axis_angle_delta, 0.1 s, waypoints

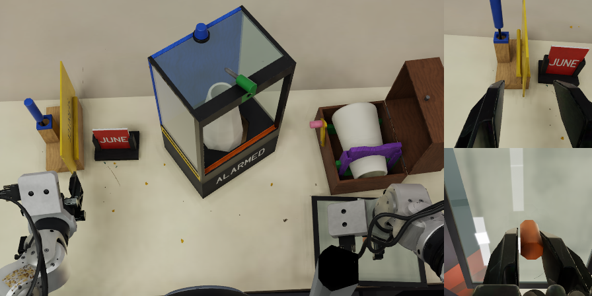R 219 -263 57, 1 0 -100, 100 -7 1, 16. L 313 226 129, 91 8 -41, 9 -100 1, 40. Camera -9 2 875, 44 -4 -90, -5 -100 1

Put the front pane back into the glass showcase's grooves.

right position: -0.8 4.2 0.9; rotation: 0.04 0.02 -1.00 3.1; gripper: 0.0
left position: 0.0 0.0 0.1; rotation: 0.03 0.63 -0.78 0.3; gripper: 4.0
